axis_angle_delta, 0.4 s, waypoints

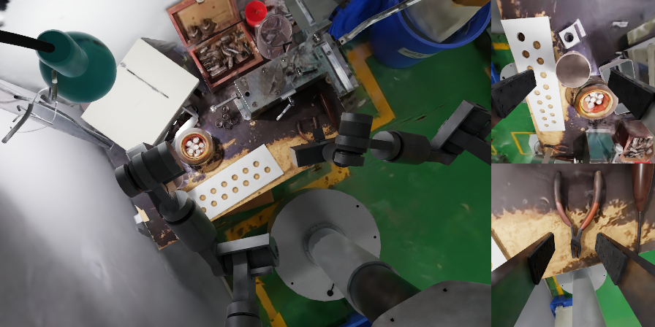R 434 -56 39, 17 -5 -98, -29 -96 0, 48. L 543 339 129, -1 0 -100, 100 0 -1, 92. Camera 454 157 1025, 3 -1 -100, -49 -87 0

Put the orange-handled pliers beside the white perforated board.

right position: -0.3 -0.1 -2.6; rotation: 0.45 -0.02 -0.89 1.2; gripper: 4.8
left position: 0.0 0.0 0.0; rotation: -0.91 0.01 0.40 0.1
